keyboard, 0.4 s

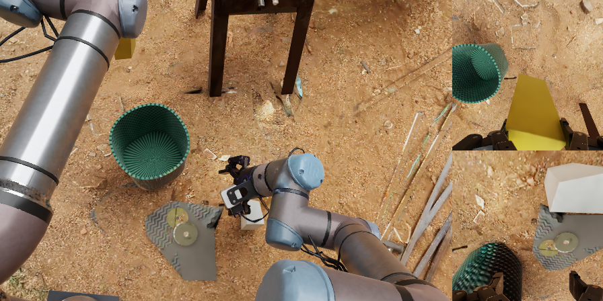R 75 1086 207, -51 86 4, 0 4 -100, 80. L -166 803 526, 26 96 7, -19 -2 98, 60. Camera 1307, 8 96 27, 100 -8 0

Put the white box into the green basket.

R> d47 f12 s30 k2 e3 l7 L> x40
